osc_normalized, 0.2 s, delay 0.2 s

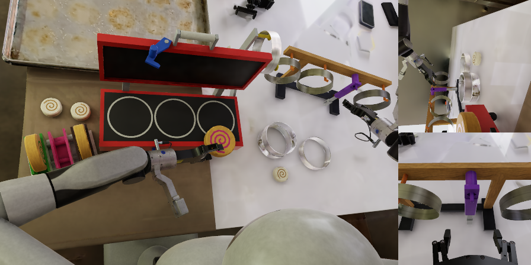R 461 -621 178, 76 -20 -62, -26 -96 0, 69. L 329 -93 104, 13 -97 -19, -15 17 -97, 69. Camera 153 203 864, 29 -31 -91, -11 -95 29

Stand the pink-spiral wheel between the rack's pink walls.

[0.000, 0.000, 0.000, 0.000, 0.000, 0.000, -1.00, 0.024, -0.015, 0.004, 0.000, 0.000, 0.000, -1.00]
